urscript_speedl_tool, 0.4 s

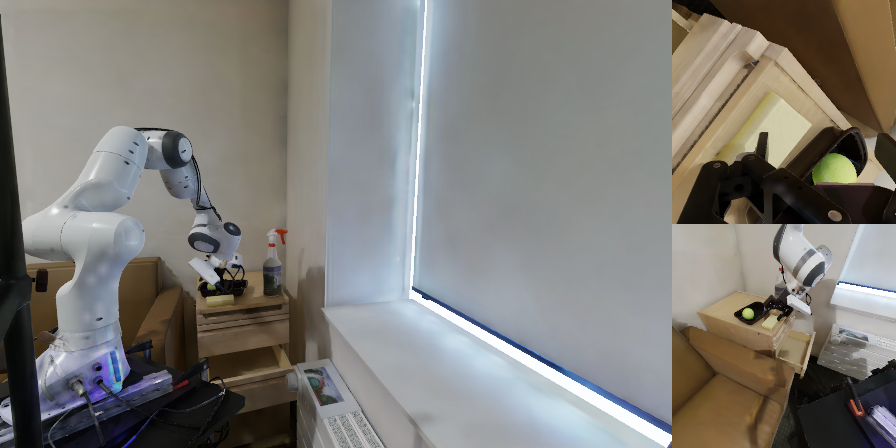R -531 455 1369, -44 80 41, -77 -57 30, 89. Camera 531, 0 12 99, 100 -2 0

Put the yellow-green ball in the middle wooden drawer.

speedl(in_tool([-0.091, 0.068, 0.046, 0.31, -0.06, -0.10]), a=5)
rq_move(0)
